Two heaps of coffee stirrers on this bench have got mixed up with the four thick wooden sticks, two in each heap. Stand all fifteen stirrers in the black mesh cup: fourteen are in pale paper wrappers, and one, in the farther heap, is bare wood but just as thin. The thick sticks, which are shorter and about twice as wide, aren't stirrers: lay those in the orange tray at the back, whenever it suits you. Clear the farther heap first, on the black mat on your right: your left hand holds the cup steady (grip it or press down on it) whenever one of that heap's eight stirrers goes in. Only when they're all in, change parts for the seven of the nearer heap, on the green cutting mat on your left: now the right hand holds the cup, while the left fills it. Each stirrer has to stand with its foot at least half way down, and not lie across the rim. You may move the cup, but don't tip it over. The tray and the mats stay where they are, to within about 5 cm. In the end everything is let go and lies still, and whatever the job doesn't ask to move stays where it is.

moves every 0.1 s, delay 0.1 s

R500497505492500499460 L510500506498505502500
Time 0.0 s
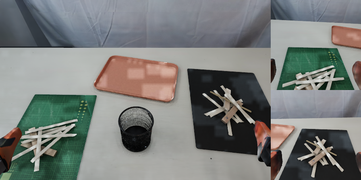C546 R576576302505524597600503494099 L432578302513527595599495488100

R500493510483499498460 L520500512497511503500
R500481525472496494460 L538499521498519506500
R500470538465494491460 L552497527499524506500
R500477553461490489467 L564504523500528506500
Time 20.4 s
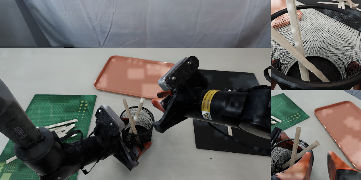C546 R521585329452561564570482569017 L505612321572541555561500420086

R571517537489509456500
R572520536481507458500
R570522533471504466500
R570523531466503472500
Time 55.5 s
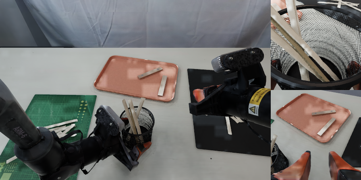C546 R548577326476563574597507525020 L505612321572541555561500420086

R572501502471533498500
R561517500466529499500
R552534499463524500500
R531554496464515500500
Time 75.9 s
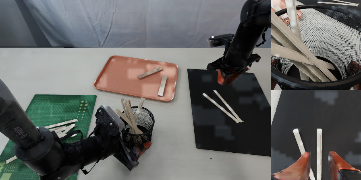C546 R576605361500600503596499527020 L505612321572541555561500420086

R500540502
R500540501
R497531499
R494523499499499500500
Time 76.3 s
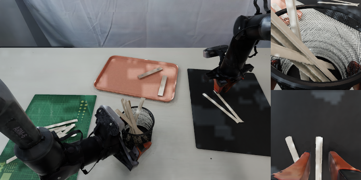C546 R577617362500600500596500527020 L505612321572541555561500420086

R494515499
R495511498
R496508498500499500479
R496507498500499500479
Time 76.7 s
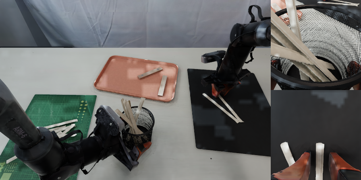C546 R576620362500600501596500527009 L505612321572541555561500420086

R497507497499500500492
R498506496498500500495
R499505496498500500495
R500504495498500500495
R499499495
R498494495
R499484494504500504495
R499474493510500507495
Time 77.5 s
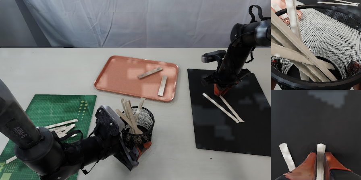C546 R576619362499600501596500528006 L505612321572541555561500420086

R501458492521500510495
R502448493529500511495
R503444494533500508495
R502444495534501505495
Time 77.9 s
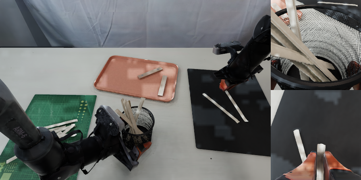C546 R577604359488596526596505528005 L505612321572541555561500420086

R501463498523501502495
R501481500512501500495
R500494500504501500495
R500499498
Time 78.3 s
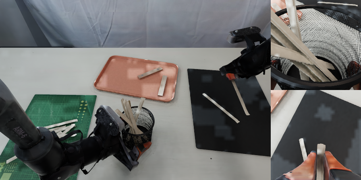C546 R577595359486589544596501528005 L505612321572541555561500420086

R500499498
R500498498
R500498499
hold
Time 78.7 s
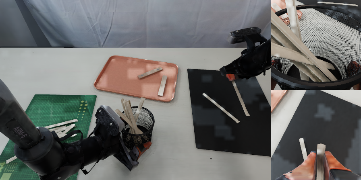C546 R577595358486588545596501527005 L505612321572541555561500420086

hold
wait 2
R485492493504499497495
R469483487509498494495
R450473480516495493495
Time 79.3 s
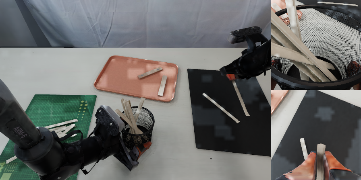C546 R573592356488587548596498527005 L505612321572541555561500420086

R441467476520493494495
R436463475524491498495
R435462475526490502495
R433461475525487509495
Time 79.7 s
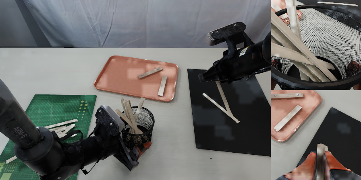C546 R553581348486573567593486535006 L505612321572541555561500420086

R431460474523484515495
R427458471520480521495
R423456469518478524495
R427458471513478525495
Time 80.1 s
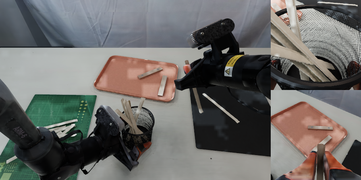C546 R530569339460550577587494549006 L505612321572541555561500420086

R446469477507482519495
R443470474503480520495
R443491474500477518495
R440508474498475519495
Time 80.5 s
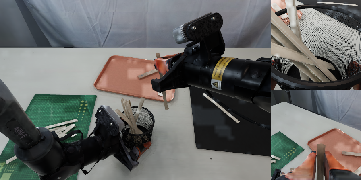C546 R511559331435532569574509566006 L505612321572541555561500420086

R459536483498482512495
R479556490498491506495
R494559495
R498554497502500500495
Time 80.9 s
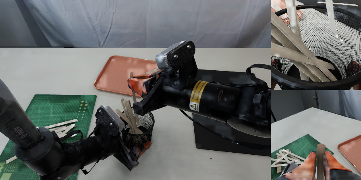C546 R501574326422527557562519576006 L505612321572541555561500420086

R499543498
R499537497
R498523498502500499517
R498513498501500499517
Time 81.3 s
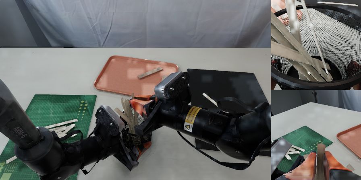C546 R502586326423526558563518576009 L505612321572541555561500420086

R503493494500499499512
R508478490
R526477497499505489500
R542484506499510479500
